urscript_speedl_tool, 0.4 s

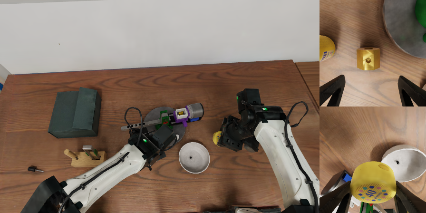R 224 658 231, -20 97 12, -35 4 -94, 53. L -52 728 190, -8 97 25, 92 -3 38, 71. Camera 819, -1 88 48, 100 1 0

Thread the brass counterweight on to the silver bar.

speedl(in_tool([0.000, 0.000, 0.000, 0.00, 0.00, 0.00]), a=5) # right
rq_move(134) # right
speedl(in_tool([0.000, -0.001, -0.001, 0.00, 0.00, 0.00]), a=5) # left
rq_move(57) # left
